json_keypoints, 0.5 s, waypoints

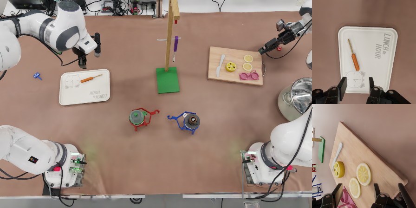R 617 -621 77, -23 73 -64, 30 -57 -76, 56. L 454 408 214, -4 19 -98, -99 -14 1, 39. Camera -92 24 1045, 36 1 -93, 0 -100 -1
{"right": {"points": [644.2, -708.8, 153.4, 605.5, -599.1, 105.4, 628.3, -642.5, 47.6]}, "left": {"points": [458.7, 385.4, 332.1, 424.5, 403.7, 214.7, 483.4, 411.9, 213.9]}}

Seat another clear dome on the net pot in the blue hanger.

{"right": {"points": [639.9, -771.5, 158.9, 645.7, -657.0, 107.2, 621.7, -705.0, 53.7]}, "left": {"points": [584.4, 549.4, 312.4, 555.5, 560.8, 192.7, 615.2, 558.9, 193.0]}}
